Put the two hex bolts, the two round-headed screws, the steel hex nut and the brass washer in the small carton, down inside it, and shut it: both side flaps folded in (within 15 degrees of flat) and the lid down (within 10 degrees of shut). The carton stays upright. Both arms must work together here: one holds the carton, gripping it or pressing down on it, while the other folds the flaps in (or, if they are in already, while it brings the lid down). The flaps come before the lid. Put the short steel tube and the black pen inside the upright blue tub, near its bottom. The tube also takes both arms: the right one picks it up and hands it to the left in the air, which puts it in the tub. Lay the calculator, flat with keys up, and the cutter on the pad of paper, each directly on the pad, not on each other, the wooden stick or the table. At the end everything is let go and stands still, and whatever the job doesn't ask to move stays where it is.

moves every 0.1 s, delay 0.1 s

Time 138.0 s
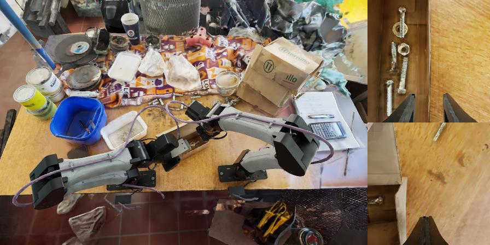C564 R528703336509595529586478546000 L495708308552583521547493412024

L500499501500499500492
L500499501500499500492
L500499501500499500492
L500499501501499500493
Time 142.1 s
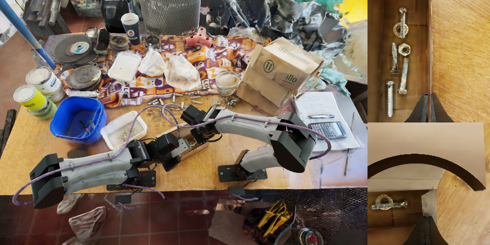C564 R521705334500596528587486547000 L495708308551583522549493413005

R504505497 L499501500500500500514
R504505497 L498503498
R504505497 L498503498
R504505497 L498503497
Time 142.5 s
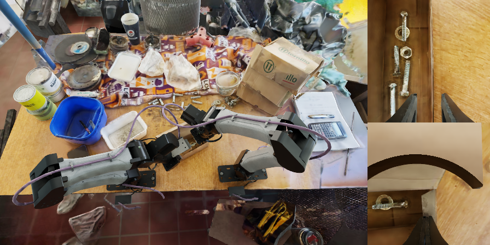C564 R521705334500596528587486547000 L495707309552582523548494412022

R504499497 L498497498
R504494497 L498490498
R503487497 L496479498
R502480497 L493471497498499501500
R500477496499498500528 L488479496495489504500
R498477495500496502528 L484491495492479508500
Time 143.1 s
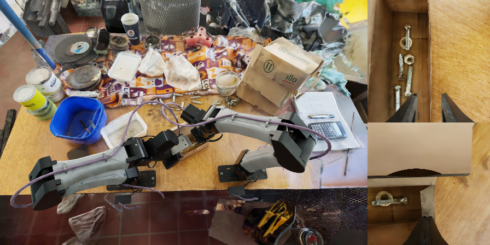C564 R522704333502596526587486547000 L496701310554581524548494412022

R498481493499487504519 L477503495489466513500
R498484493499479506500 L471507497487456515500
R496487491498467510500 L465505501488446516500
R496491489497458511500 L460503502489440516500
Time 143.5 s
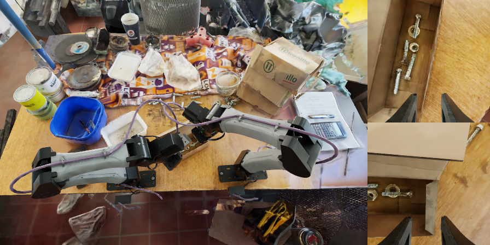C564 R521699332494597525581490557027 L494696307540587529569492429022

R493495485496451513500 L458502502489438516477
R488495483497446515500 L456503500490437517477
R485495481497443517500 L457503498490440517491
R484493480497442518500 L458501497491443517500
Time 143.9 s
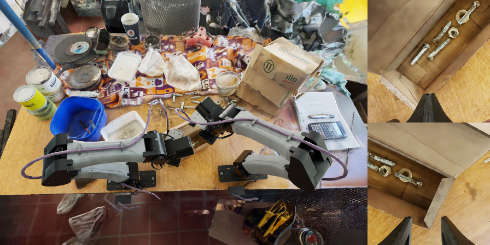C564 R522699330476596514553500585027 L488697308509595531597498476000

R483492479498442519500 L460500496492449516500
R484493477497442519500 L462499493492455515500
R486492477497447518500 L466499490492463514500
R487490478497451517500 L469499489492469513500
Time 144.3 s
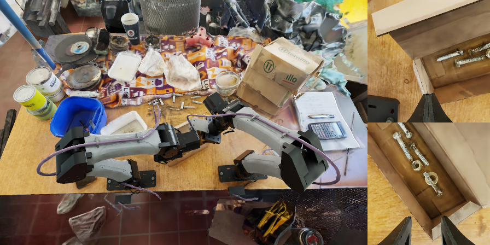C564 R520701327460592494504509600027 L482697310486596524597508523000

R488486482498459516500 L473499489492477511500
R489486485498465515500 L476498489493483510500
R492487487498474512500 L480498489494489509500
R494488488498481510500 L482498490495493508500
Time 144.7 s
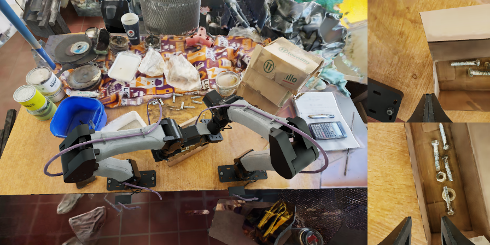C564 R517701324456587476466509594027 L479697310478596517589513543000

R496488490498488507500 L483499490495495508500
R497488492497493505500 L483498491496496508500
R497489494496497504500 L484498491496497508500
R497489495496498503500 L485498492496498507500
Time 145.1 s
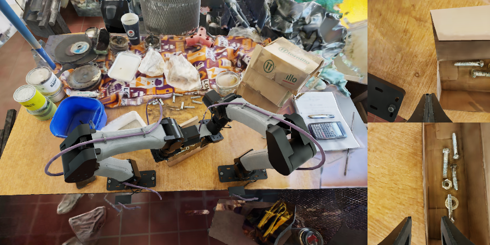C564 R517700323455585471454506589027 L478697309476596515588515546000

R497490495496499503500 L488499494497498506500
R497492495497499502500 L492499496498499504500
R499495495 L496500498
R500498497
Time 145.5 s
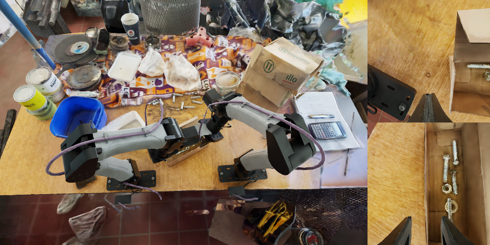C564 R516698322454583469453506588027 L474696308471595512586521547000

hold
hold
hold
hold
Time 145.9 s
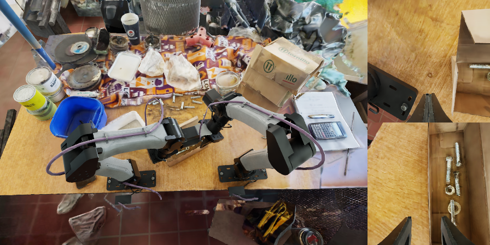C564 R516698321453582468452508588027 L474696308470595511585521547000

R500506501 L502506500500500499506
R500512501 L503511499
R500521501 L504515499
R500529500 L503518498
R500528500 L503517499
R499523502 L504516500
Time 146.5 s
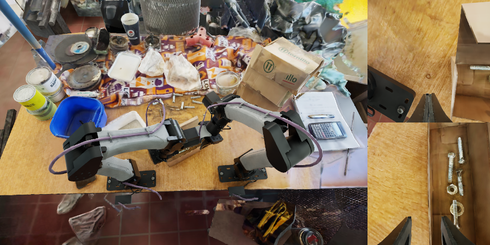C564 R516703321454582467453509588027 L474699307470595510585522548000

R499514504 L504512500
R499510503 L502509500
R500507501501501500495 L501506499
R501507499500500500495 L500505499
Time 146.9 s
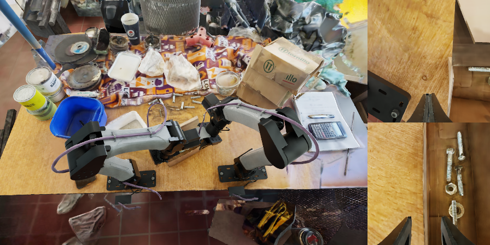C564 R516706322453582468452507588026 L475702308470595511585521548000

R502507498500501499492 L500505498
R502506498499500499492 L499505498
R502505498499500499492 L500504498
R501503500500501499493 L500502499
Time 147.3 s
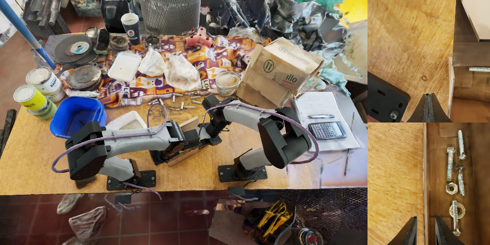C564 R516707321453582468452507588015 L475702307470595511585521548000

R501502500500500500494
R501501500500500500495
R500499501501500500495
R500499500500500500495
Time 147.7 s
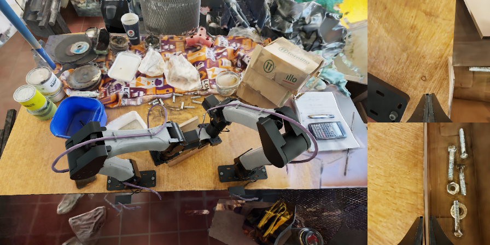C564 R516708321453582468452507588004 L475703307471595511585521548000

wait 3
R501500500500500500506 L505499503501500499500
L509499506502500498500
L515499509502500497500
L520498512503500496500
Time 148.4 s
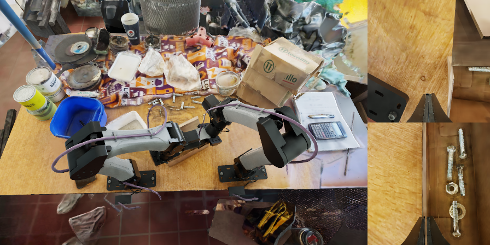C564 R516708321453582468452507588002 L476703308471595511585520548000

R501500499 L522497514503501495500
R500500499 L521497514504501495500
R500500500 L516497511503501496500
R500500499 L512497509503501497500
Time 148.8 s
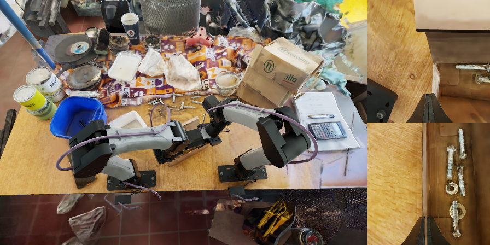C564 R516708321453582468453507588002 L479703309474596512586518548000

R500500499 L510497509503500497500
L508497508502500498500
L504498505
L501499503
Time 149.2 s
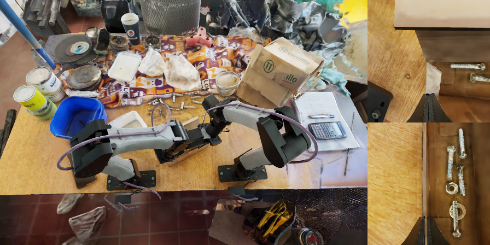C564 R516708321453582468453507588002 L481703310475596513586516548000

L500503502
L500507502
L499510502
L499512502
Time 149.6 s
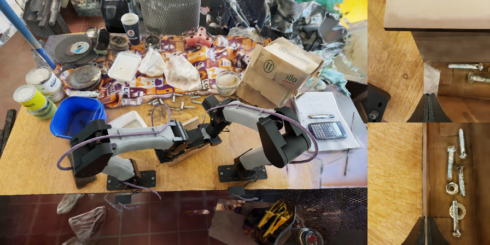C564 R516708321453582468453507588002 L481704310476596513586515548000

L499509502
L499507502
L499507502
L498507502
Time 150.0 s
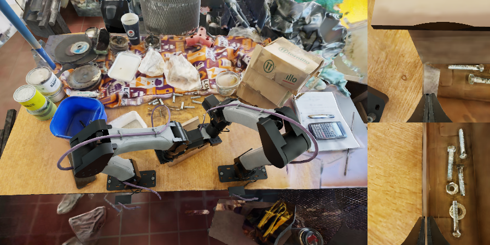C564 R516708321453582468453507588002 L481705310477596514586514548000

L499507502
L499506502
L499506502
L499506502
L499506502
L499506502
L499506502
L499506501
L499506502
R500500501500500500522 L499506502501501500490
R500500501500500500522 L499506502
R500500500500500500514 L499506501
L499506502
L499506502
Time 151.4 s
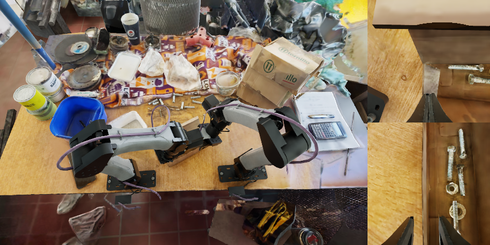C564 R516708321453582468453507588023 L481705310477596514586514548000

L499506502
R500493500 L499500502
R500487500 L499494502
R500472501500502500500 L501479505500500499500
R499459503501503500500 L502464508499500497500
R500453504500512498500 L505447515498500494500
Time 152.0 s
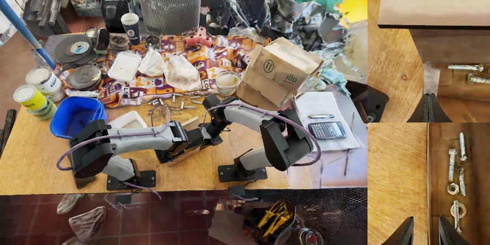C564 R516703321453582469453507588023 L482703311477596514586513549000

R503455502499521495500 L504439518496501493500
R514465505496530492500 L498449528493502493500
R523472512496536490500 L494462535491503494500
R536477524495545488500 L490480544490504494500
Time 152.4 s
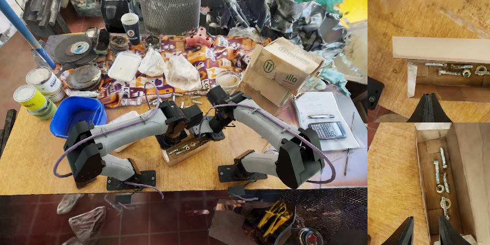C564 R517689322448583479469504595023 L485686321488598513585503553000

R546478533496551488500 L493492549490507493500
R553478539497554487540 L497500546491508492500
R556478539498555487540 L502502543494509490500
R554479537498552487540 L508512530497508491500
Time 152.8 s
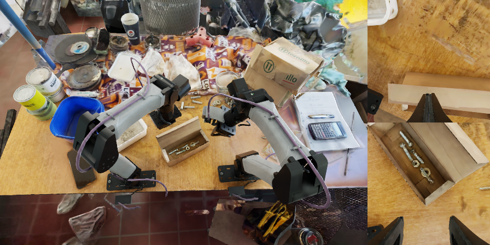C564 R531682331451587503521508597052 L481685336492600502584505554000

R552480536498550488527 L511521521499507493500
R547482532499544489517 L512527511501505495500
R543484531499541490500 L510531505500504497500
R537487526499534492500 L509525503501503497500
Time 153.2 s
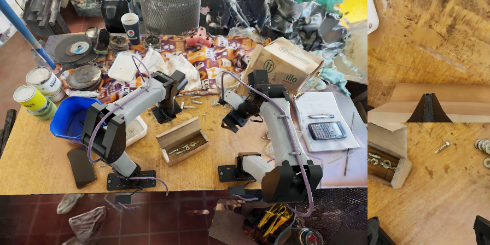C564 R546676340466592521565506576088 L483691342497600500586503551000

R532488524500530493500 L509518504502502497500
R525490520501523494500 L508509504502502497500
R520491517502517494500 L507504504
R514492513503511495500 L505502503
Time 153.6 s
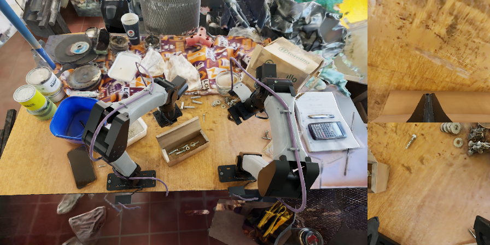C564 R554674344477594526583505556088 L484697342498600501587501550000

R510493511503508496500 L504502502
R508494510503505497500 L503501501
R507494510503504497500 L503501500
R506494510503503497500 L503501500
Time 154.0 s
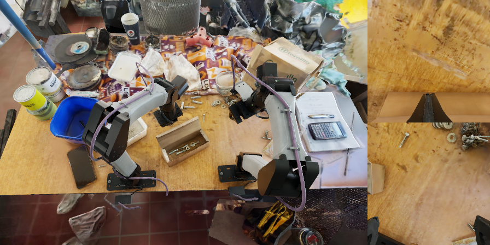C564 R555674344480595526586504551088 L484697342499600501587501550000

R506493510504503497500 L502500500
R505495509503503498500
R503497507503502499500
R502498505
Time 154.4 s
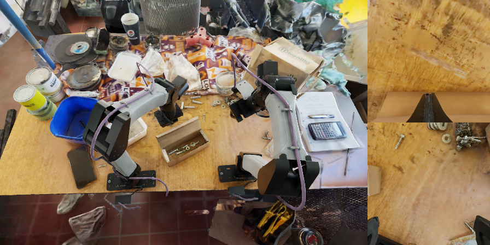C564 R556672346483595527587502549088 L485697342499600501587501549000

R501499504
R500499502
hold
hold
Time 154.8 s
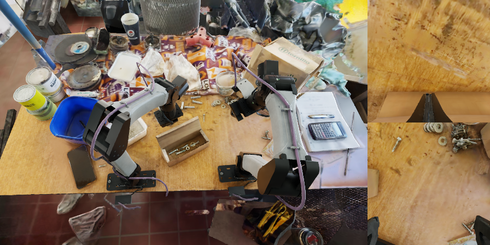C564 R557672347483594529587501548088 L485697342499600501587501549000

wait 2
L504497495
L507494490
L511490482
L512485476
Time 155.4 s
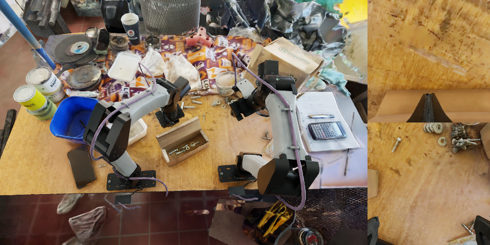C564 R557672347483594529587500548088 L487697341499600501588501547000

L512482471500497500500
L512483468500496500500
L512490468499495501500
L511496468499494501500
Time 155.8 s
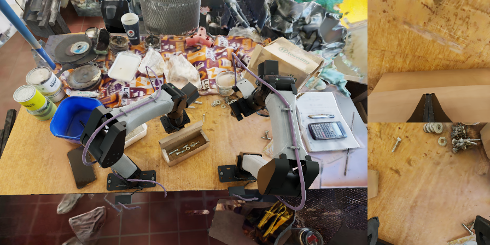C564 R557672347483594529587500548088 L493693333500600502590499544000

L510505468499494501500
L508511468499494501500
L507518474499494501500
L508521480500494500500
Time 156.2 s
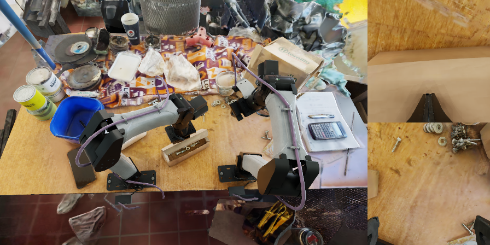C564 R557672347483594529587500548088 L497695322498600501590501544000

L506521488501494499500
L504520492501495499500
L502518496501495499500
L502518498501496499500
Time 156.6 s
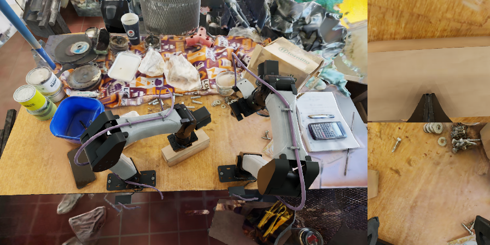C564 R557672347483594529587500548088 L499701318499600501589501546000

L501517498500497500500
L500516498
L499511498
L498508498
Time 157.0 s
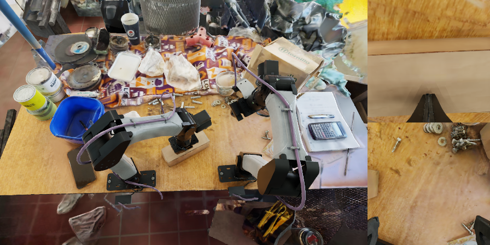C564 R557672347483594529587500548088 L500705317499600501588500547000

L497506498
L497506498
L497506498
L497506498
L497505498
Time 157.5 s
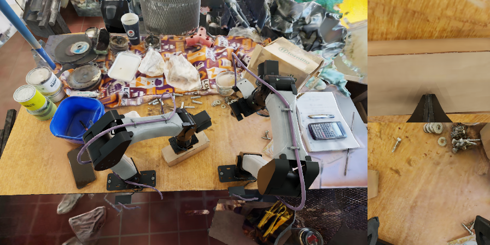C564 R557672347483594529587500548088 L500705317499600502588500547000

L497505498
L497505498
L497505498
L497505498
L497505498
L497505498
L497499498
L497492498
L494477501499499501540
L490462503499499501540
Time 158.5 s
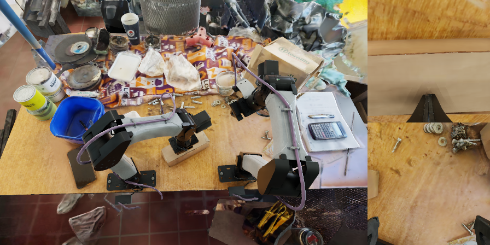C564 R557672347483594529587501548088 L500705317499600501588500548006

L480446511500499500540
L469438517500500500540
L460441518499501502540
L458448514498503504526
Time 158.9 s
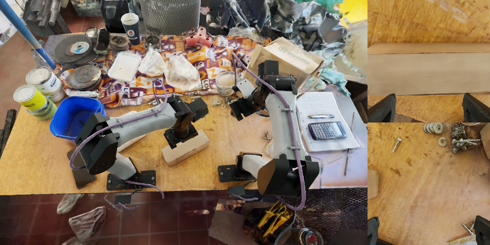C564 R557672347483594529587501548088 L498693321502600503586497551063

L462459508497504504509
L466465505497505504500
L474472502498505503500
L480476500499504502500
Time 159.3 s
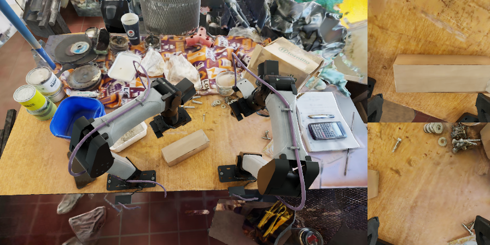C564 R557672347483594529587501548088 L488680329500600502586499552088

L487483497499504501500
L490487497
L493489497
L494489498
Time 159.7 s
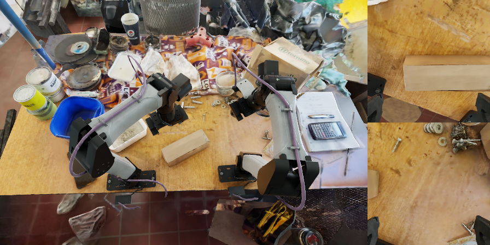C564 R557672347483594529587501548088 L485678329499600500587501549088

L495489499
L495489499
L496491499
L497494499
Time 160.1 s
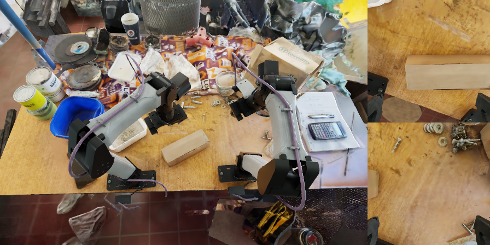C564 R557672347483594529587501548088 L484676329499600501587500549088

L499498499
hold
hold
hold
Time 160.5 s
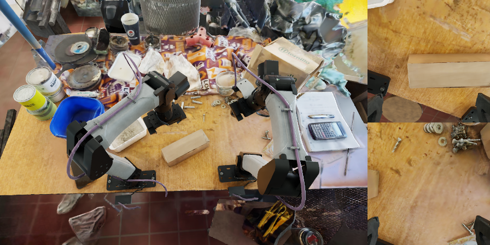C564 R557672347483594529587501548088 L483675328499600501588500548088

hold
hold
hold
hold
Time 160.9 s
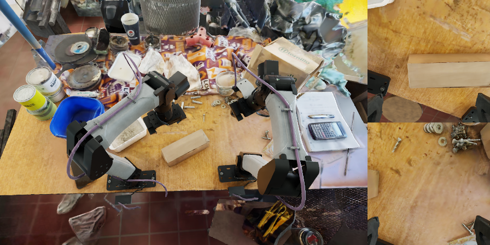C564 R557672347483594529587501548088 L483675328499600501588500548088

hold
hold
hold
hold
